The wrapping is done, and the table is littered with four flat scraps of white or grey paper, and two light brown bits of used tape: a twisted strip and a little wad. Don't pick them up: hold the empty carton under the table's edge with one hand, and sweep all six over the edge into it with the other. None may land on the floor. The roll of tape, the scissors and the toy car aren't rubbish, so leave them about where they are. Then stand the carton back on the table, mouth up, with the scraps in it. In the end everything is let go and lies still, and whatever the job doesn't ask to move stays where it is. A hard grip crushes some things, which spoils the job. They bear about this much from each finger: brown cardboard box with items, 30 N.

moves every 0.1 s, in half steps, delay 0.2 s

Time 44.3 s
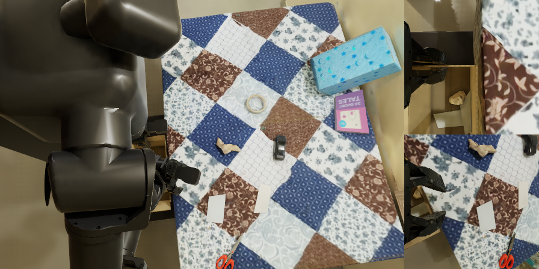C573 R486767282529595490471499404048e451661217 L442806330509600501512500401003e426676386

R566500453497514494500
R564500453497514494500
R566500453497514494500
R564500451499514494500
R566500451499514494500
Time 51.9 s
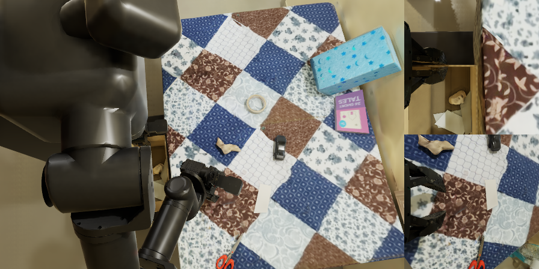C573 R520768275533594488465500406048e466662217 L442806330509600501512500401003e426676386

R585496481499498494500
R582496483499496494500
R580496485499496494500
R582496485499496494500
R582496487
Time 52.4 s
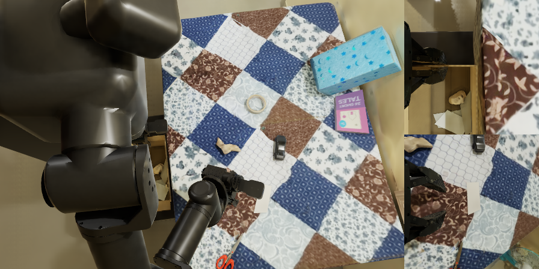C573 R537768272536593488469500405048e475662218 L442806330509600501512500401003e426676386

R582496487500498496500
R584498489501498494500
R582502487499498494500
R578510491
R576516490500498496500
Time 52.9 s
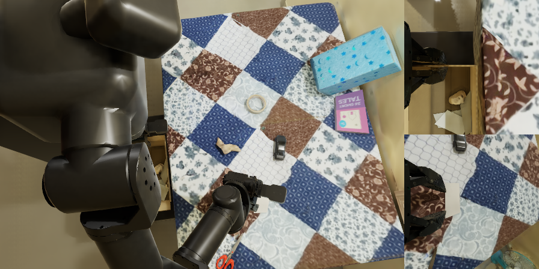C573 R555769268539591489473500404048e483662221 L442806330509600501512500401003e426676386

R571526492
R568534489
R540536498
R518534502
R499528506
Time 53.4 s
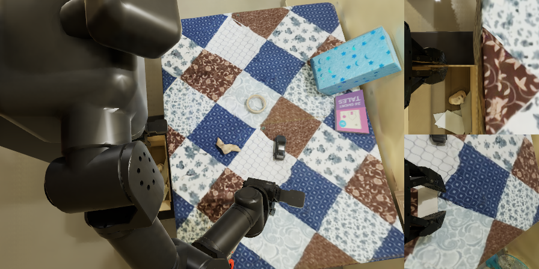C573 R571775265541591489474500403048e491663228 L442806330509600501512500401003e426676386

R497518506
R487508509
R475504511
R450504515
R434504517
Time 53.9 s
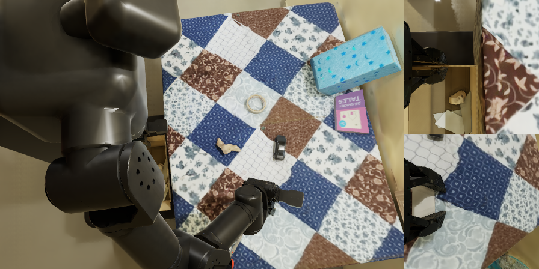C573 R570780266541591489474500404048e492665232 L442806330509600501512500401003e426676386

R426504518
R423504520
R424504518
R424504518
R424504518
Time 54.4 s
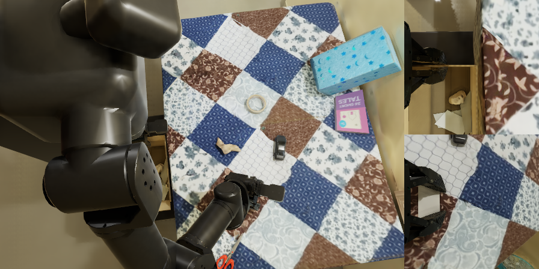C573 R555780270541590489474500404048e483666228 L442806330509600501512500401003e426676386

R423504520500502502500
R423504522
R421504521
R421504523
R421504521502502502500
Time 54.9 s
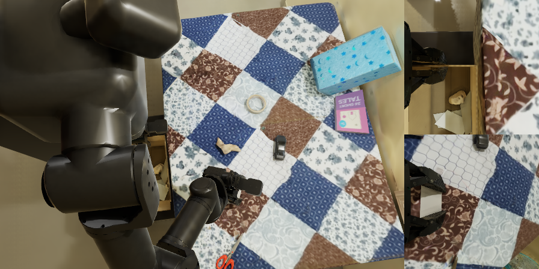C573 R538780274541590488473500404048e474667226 L442806330509600501512500401003e426676386

R423504522
R421504523
R423504526
R425504524
R429504524500502502500e456506511
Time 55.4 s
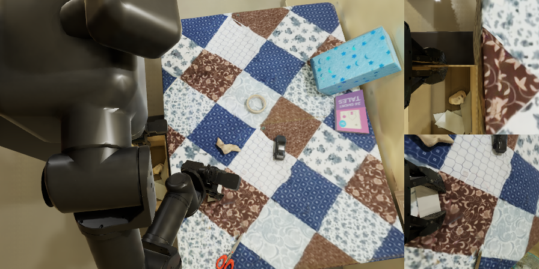C573 R521780279541590488472500404048e465668226 L442806330509600501512500401003e426676386

R431504522e458506513
R433504523
R437504519
R439504519
R444502518
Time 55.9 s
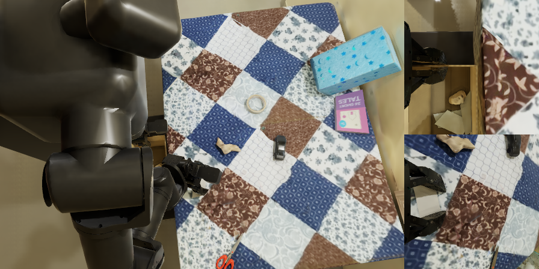C573 R507780283541590487471500404048e457669228 L442806330509600501512500401003e426676386

R446502516502502502500
R448502514
R450502515
R452502515
R452502517
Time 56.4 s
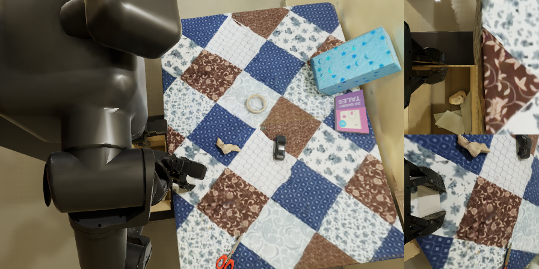C573 R494780287541591488471500404048e451669230 L442806330509600501512500401003e426676386

R452502515
R454502515502502504500
R454502515501502506500
R456502515503502508500
R454502515503502512500
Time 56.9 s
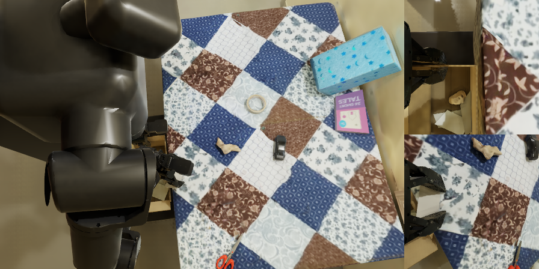C573 R484780290539591488470500405048e446669232 L442806330509600501512500401003e426676386

R454500515504502515500
R454500515504500515500
R456500513505500513500
R462498512505500511500
R473480509503500506500
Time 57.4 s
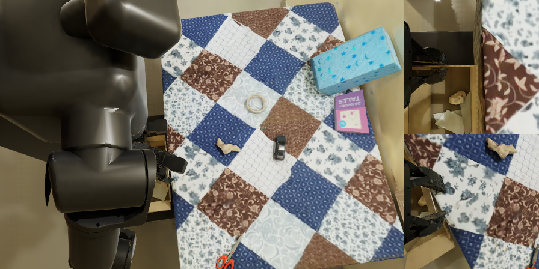C573 R474780294530595490469500405048e444669232 L442806330509600501512500401003e426676386

R485464504
R504440498
R517424496
R517450496
R506482499
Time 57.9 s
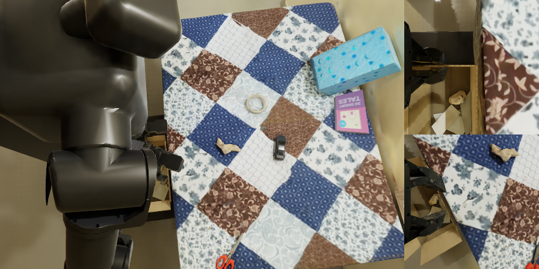C573 R470771295526596491469500405048e443667228 L442806330509600501512500401003e426676386

hold
hold
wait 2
R513500508500494500500
R525500513500488498500
R550498522500480496500
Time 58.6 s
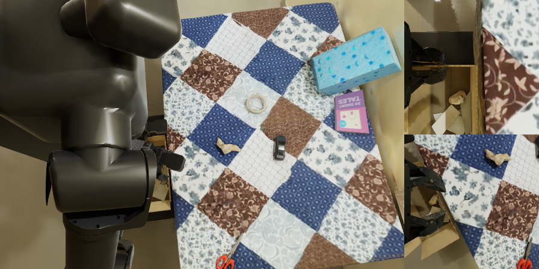C573 R471767295526596492470500405048e445665225 L442806330509600501512500401003e426676386

R563498529501474494500
R575498533503474492495
R573498532503472494495
R573496532501472494494
R577494533501472492500
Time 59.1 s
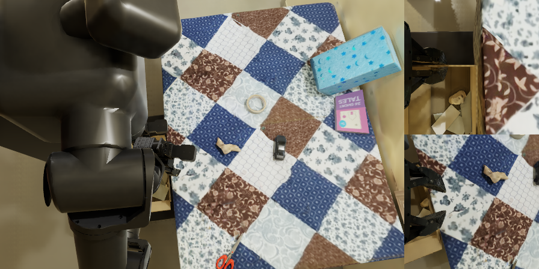C573 R482767301529596498490501401046e453667225 L442806330509600501512500401003e426676386

R573496534503472494495
R573498534503472494500
R575498531501472494500
R573496530501472494500
R575494535503474492500
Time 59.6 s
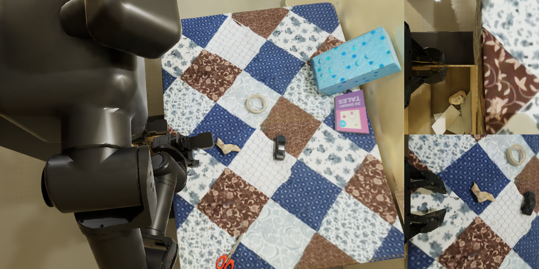C573 R497767308532594507516502401040e467669226 L442806330509600501512500401003e426676386

R573496534503474492500
R571498534501472494494
R573496534501472494494
R574494537503472494493
R574494537503472494500
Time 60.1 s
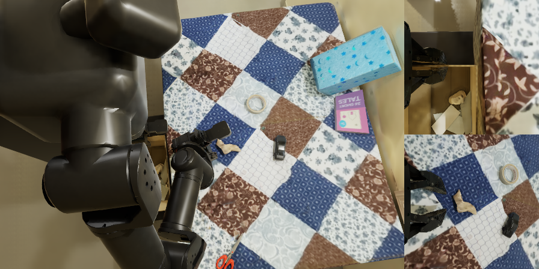C573 R513767316533593517541502409037e480668230 L442806330509600501512500401003e426676386

R577494535501472494500
R575494535501472492500
R575496535501474492500
R569500534501474494500
R550526524500482496500
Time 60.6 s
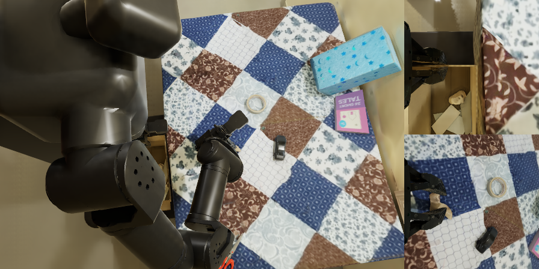C573 R528767324531592526563501422032e493666236 L442806330509600501512500401003e426676386

R531550514500492496500
R508554505
R500542504
R496528504
R494520499
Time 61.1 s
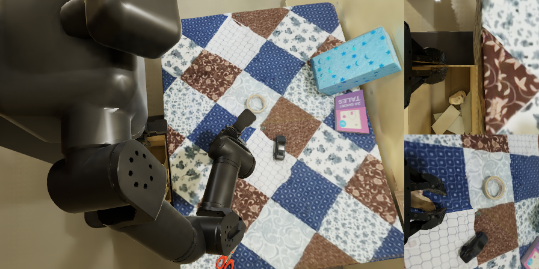C573 R537775327530591530571499429032e499666242 L442806330509600501512500401003e426676386

R487510492
R480506484
R464504466
R453502452
R444502445500508502500
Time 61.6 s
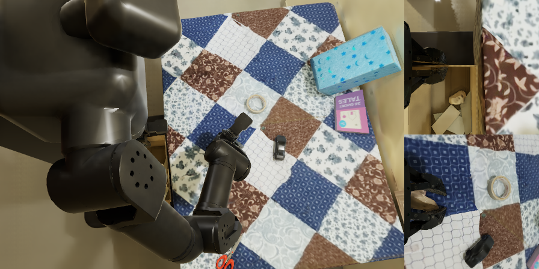C573 R533778325530591530571500429032e496667242 L442806330509600501512500401003e426676386

R444502445500516502500
R439502449500522502500
R441502451500526502500
R436502457502526502500
R436502459502526502500
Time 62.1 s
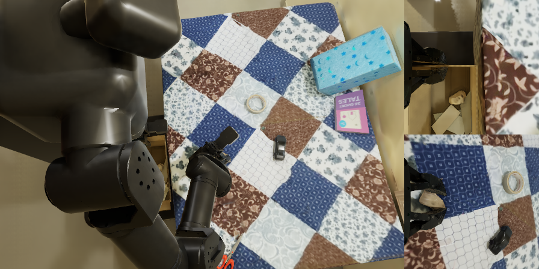C573 R521778313534591525562499421032e487666231 L442806330509600501512500401003e426676386

R436504463500524502500
R437502467500522502500
R443502473502522502500
R444502476502520502500
R448502480500518500500
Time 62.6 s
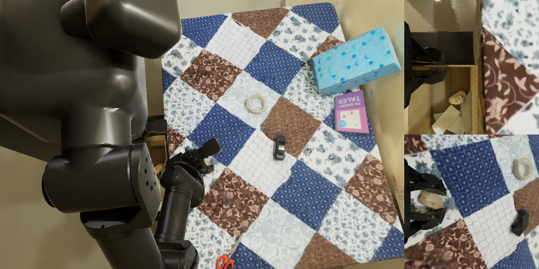C573 R507779304538591518544500410032e475666224 L442806330509600501512500401003e426676386

R450500482500518500500
R449500484500518502500
R449500488500516502500
R453500493502516500500
R453500493502514500500
